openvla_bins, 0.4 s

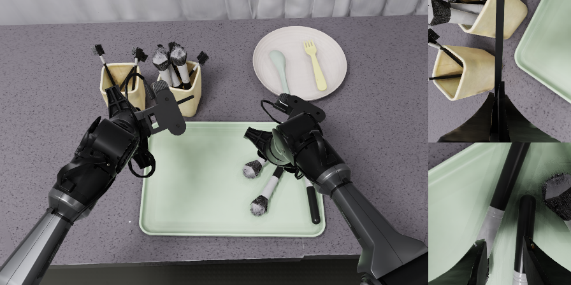R 129 27 893, -2 17 98, 88 48 -7, 30. L -141 -38 804, -1 -20 98, 37 91 19, 4. Camera 857, -1 -47 -88

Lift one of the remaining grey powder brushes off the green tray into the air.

128 128 128 129 129 128 74 93 98 118 151 77 201 0
